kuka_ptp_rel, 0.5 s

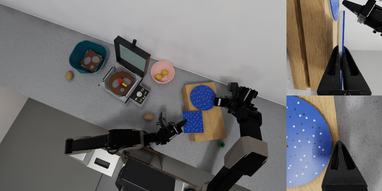R joints 1 132 -119 39 7 -16, 541 -291 118, 48 18 -86, 35 -94 0, 0. L joints -64 140 -68 -73 24 -82, 338 -148 122, 80 -59 -13, 4 -17 98, 6. Camera 204 38 907, 22 9 -97, 38 -92 0

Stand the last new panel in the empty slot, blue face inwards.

L: PTP_REL {A1 7.53, A2 -14.13, A3 7.60, A4 15.72, A5 -10.22, A6 5.47}
L: GRIP(0.0)
